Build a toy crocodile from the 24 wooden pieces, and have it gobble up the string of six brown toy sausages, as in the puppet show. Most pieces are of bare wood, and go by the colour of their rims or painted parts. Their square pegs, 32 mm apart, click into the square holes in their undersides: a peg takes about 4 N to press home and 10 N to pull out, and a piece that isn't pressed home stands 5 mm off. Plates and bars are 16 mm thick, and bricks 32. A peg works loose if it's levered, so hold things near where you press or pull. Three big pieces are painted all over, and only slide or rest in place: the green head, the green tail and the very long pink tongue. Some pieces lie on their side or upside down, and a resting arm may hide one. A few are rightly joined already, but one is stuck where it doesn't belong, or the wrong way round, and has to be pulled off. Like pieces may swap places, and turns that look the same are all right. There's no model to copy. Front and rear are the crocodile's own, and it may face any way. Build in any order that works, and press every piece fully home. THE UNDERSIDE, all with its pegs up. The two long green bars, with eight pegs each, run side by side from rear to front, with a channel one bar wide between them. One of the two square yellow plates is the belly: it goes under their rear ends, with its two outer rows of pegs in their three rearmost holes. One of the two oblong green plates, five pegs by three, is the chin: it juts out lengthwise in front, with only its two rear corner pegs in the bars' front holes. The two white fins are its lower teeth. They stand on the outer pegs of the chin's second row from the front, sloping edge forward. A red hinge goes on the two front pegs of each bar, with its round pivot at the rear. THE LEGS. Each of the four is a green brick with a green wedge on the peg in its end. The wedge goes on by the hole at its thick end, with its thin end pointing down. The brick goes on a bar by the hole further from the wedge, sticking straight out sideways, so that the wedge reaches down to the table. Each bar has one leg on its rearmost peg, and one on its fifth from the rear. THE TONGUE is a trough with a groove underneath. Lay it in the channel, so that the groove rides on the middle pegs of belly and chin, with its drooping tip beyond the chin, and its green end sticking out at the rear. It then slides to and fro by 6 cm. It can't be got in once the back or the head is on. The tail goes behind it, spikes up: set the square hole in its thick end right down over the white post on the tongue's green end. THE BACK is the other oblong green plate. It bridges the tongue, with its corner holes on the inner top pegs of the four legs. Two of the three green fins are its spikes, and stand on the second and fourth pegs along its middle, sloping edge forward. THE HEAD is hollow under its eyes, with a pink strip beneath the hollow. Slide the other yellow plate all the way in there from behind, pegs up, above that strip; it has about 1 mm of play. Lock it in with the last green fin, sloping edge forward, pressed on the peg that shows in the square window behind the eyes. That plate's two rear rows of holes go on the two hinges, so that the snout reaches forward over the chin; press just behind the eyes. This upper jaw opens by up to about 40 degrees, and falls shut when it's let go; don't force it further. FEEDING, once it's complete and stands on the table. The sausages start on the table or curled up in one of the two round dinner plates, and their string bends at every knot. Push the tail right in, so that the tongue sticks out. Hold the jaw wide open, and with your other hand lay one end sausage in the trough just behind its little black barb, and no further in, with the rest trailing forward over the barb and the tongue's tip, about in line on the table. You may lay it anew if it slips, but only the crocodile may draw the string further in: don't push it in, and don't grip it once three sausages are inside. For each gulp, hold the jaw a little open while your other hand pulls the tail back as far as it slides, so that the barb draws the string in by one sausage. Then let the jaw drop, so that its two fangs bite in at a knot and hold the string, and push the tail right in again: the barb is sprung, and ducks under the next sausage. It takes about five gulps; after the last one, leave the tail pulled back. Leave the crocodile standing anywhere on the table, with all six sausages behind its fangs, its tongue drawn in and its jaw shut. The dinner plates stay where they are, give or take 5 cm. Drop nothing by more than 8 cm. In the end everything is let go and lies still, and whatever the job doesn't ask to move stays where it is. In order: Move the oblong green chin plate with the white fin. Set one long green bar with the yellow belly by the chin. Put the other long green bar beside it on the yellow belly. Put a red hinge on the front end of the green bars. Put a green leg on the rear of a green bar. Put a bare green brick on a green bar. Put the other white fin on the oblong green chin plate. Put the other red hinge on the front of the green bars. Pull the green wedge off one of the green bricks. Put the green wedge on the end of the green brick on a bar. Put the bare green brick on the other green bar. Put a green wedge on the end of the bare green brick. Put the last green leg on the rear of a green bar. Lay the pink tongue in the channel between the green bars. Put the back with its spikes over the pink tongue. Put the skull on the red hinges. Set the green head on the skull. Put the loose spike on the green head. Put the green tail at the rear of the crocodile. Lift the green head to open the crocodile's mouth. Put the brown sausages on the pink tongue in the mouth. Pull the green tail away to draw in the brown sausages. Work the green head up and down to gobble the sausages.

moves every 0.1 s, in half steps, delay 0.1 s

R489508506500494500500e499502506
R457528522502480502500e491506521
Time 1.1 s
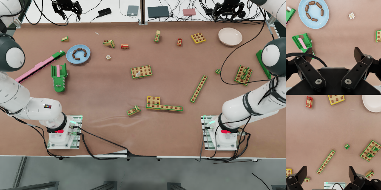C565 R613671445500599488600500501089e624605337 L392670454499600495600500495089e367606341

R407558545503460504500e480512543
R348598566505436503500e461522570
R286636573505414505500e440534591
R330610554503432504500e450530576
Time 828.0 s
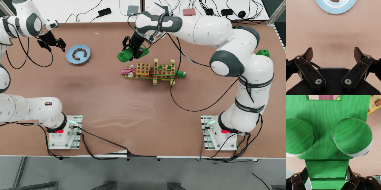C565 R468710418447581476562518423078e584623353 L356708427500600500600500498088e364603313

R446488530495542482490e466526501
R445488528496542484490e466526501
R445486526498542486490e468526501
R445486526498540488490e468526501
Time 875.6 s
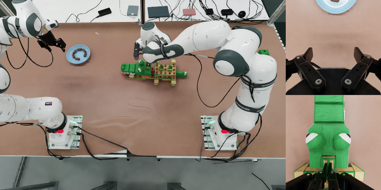C565 R507743422501600501507499600006e587621352 L356708427500600500600500498088e364603313

R498516498
R498518500
R498522500
R498522500
R500520500
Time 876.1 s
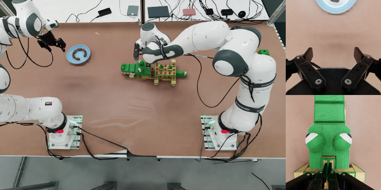C565 R506744422501600501507499600006e586622352 L356708427500600500600500498088e364603313

R500516500
R500512500
R500510500
R500508500
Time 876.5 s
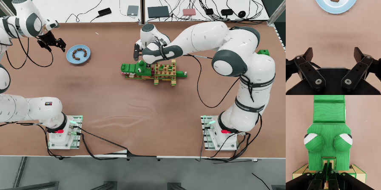C565 R506745422501600501507499600006e586622353 L356708427500600500600500498088e364603313

R500508500
R500504500
hold
hold
R502508498
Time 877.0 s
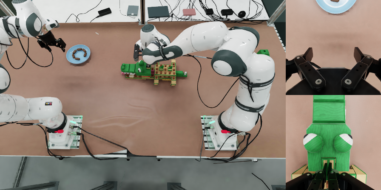C565 R506746422501600501507499600006e586622353 L356708427500600500600500498088e364603313

R502512498
R504516497
R504518497
R505520495496500499494
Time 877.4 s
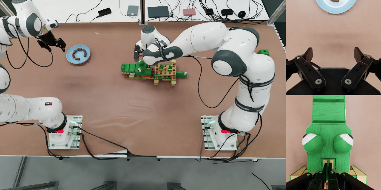C565 R506747423500600502507498600006e586622353 L356708427500600500600500498088e364603313

R505526493492500497494
R505528493492500497494
R509532491495500497494
R513534490501500496494
R511534490499500496494
R511534490495500497494
R511534490495500497494
R511534490495500497494
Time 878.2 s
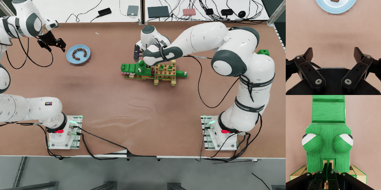C565 R506747423500600502507498600006e586622353 L356708427500600500600500498088e364603313

R511534490495500497494
R511534490495500497494
R511534490495500497494
R511534490495500497494
R511534490495500497494
R511534490495500497494
R511534490495500497494
R511534490495500497494
R505516495498500498494
R500498500500500500494
R500498500500500500514
R500498500500500500510
R500498500500500500510
hold
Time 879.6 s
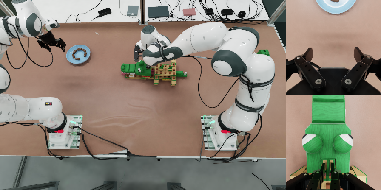C565 R506747423500600502507498600017e586622353 L356708427500600500600500498088e364603313

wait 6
R500482500
R500468500
R500442500
R504420497
R507388493498500498540
